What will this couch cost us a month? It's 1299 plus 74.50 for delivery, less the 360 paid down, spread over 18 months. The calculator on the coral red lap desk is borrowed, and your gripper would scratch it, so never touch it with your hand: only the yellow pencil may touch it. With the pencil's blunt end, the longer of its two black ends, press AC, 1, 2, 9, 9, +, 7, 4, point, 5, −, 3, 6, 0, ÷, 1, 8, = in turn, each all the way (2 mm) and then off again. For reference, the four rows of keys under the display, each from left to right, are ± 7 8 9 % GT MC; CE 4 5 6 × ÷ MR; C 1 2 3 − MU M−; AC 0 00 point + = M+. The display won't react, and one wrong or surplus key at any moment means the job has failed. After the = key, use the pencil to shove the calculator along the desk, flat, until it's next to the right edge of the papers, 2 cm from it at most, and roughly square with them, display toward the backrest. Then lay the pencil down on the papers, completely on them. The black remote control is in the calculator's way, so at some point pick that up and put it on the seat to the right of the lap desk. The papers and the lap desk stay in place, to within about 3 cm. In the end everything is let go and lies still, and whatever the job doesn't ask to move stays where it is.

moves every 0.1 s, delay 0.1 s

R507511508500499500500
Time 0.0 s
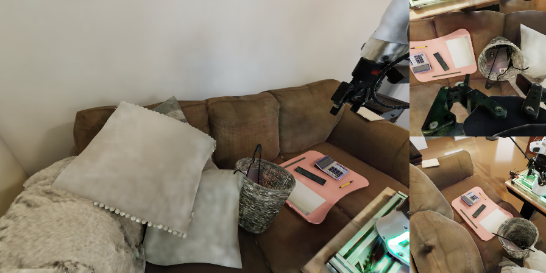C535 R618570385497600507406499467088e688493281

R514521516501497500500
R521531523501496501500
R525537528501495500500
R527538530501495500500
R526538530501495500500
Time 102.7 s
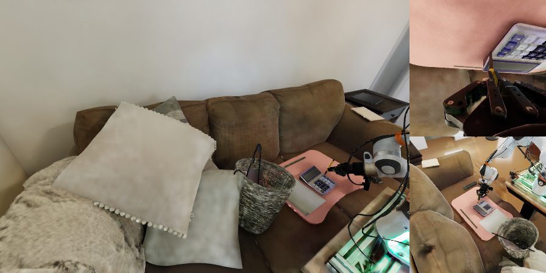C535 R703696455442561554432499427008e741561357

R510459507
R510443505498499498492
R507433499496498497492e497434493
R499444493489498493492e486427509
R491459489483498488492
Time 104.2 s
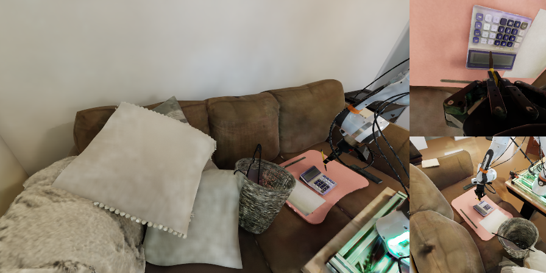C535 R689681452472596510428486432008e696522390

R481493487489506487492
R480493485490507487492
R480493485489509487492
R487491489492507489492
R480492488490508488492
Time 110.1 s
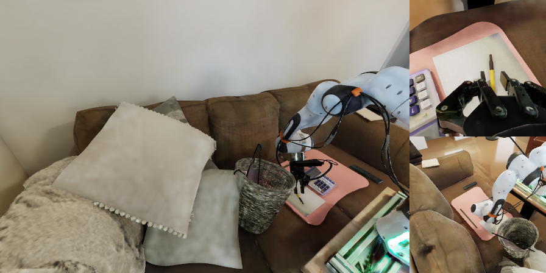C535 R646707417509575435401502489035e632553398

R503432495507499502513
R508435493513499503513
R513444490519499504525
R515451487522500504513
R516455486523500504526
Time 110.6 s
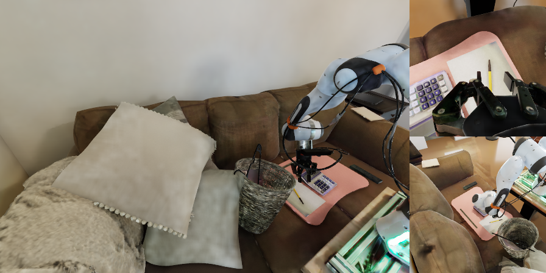C535 R647689420508582443401502489049e631534394

R516458487524499504514
R515458489524499505526e526436469
R514458491524499505514e532441469
R507467492517499504512
R501477494509500504500
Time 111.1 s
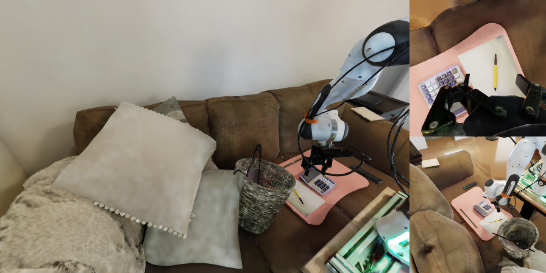C535 R655675417505596473401502489088e635511384

R497486498504500503500
R495493503502500503500
R496497504502499502500
R496498504
R497498503
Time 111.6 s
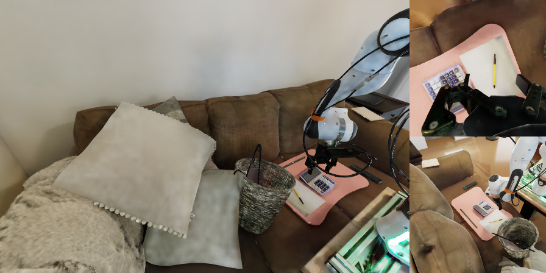C535 R655671416503597478401500489088e639505380

R498497502
R499497501
R499497500
R499498499
hold
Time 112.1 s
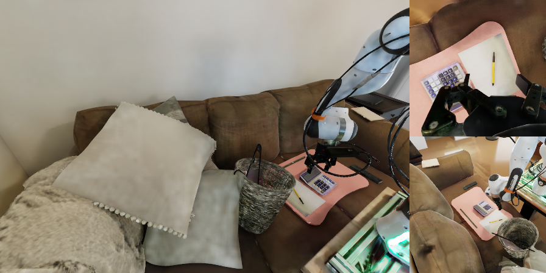C535 R655670417502598479401499489088e640505380

hold
hold
hold
hold
hold
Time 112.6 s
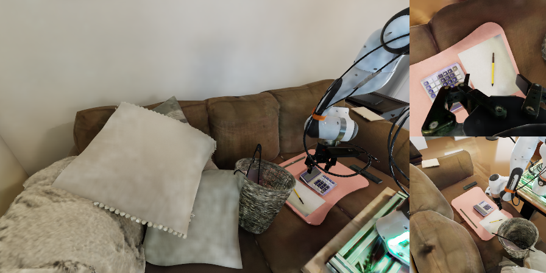C535 R655670416501598479401499488088e640504380

hold
hold
hold
hold
hold
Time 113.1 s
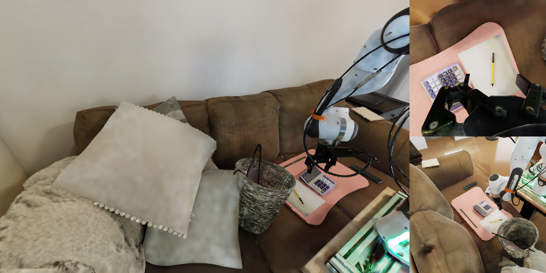C535 R655670416501598479401499488088e640504380

hold
hold
hold
hold
hold
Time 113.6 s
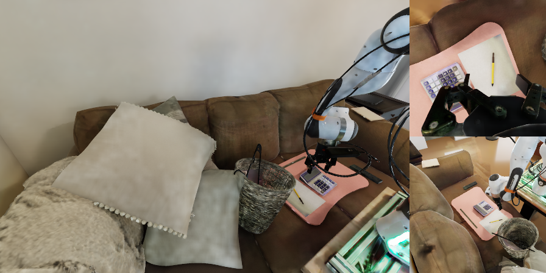C535 R655670416501598479401499488088e640504380

done
